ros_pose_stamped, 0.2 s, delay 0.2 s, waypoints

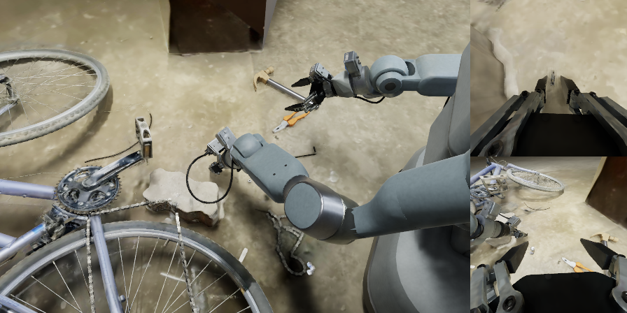R 429 -208 247, 83 12 -55, 14 -99 0, 101. L 599 -6 20, 51 -16 -85, -34 -94 -3, 25. Camera 247 559 1052, 24 -51 -83, -90 -43 0
right_pose: {position: {x: 0.4294, y: -0.2078, z: 0.2471}, orientation: {x: -0.877, y: -0.064, z: -0.475, w: 0.034}}
right_gripper: {position: 0.1014}
left_pose: {position: {x: 0.5993, y: -0.0062, z: 0.0195}, orientation: {x: 0.946, y: -0.170, z: 0.275, w: 0.034}}
left_gripper: {position: 0.0253}

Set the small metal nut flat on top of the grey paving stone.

left_pose: {position: {x: 0.5698, y: -0.0068, z: 0.0464}, orientation: {x: 0.945, y: -0.177, z: 0.273, w: 0.034}}
left_gripper: {position: 0.0259}
